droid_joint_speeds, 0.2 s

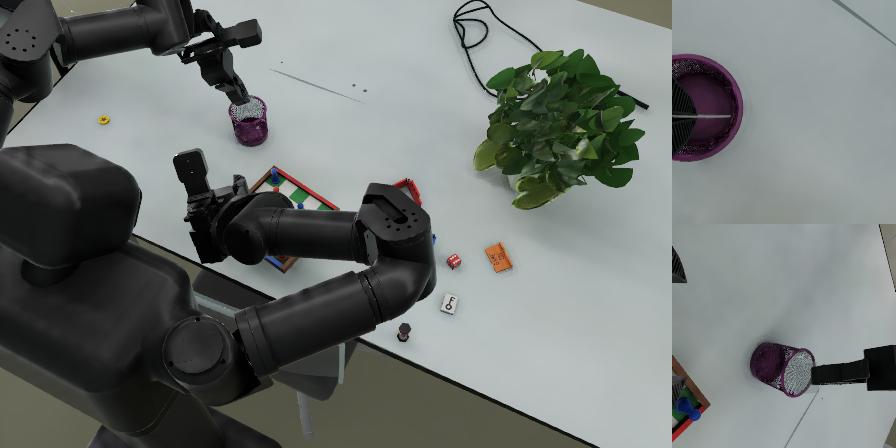R joints 81 -138 -66 -144 -104 10 -64, 364 22 202, 67 43 -60, 63 -76 16, 61. L joints -101 22 -110 -59 65 50 -40, 626 136 136, 17 -29 -94, -86 -50 0, 1. Camera -166 -492 1236, 46 23 -86, 44 -90 0

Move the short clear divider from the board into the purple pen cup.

[0.00, 0.00, 0.00, 0.00, 0.00, 0.00, 0.00, 0.35, 0.15, -0.03, 0.00, 0.08, -0.02, -0.12, 0.07, 1.00]
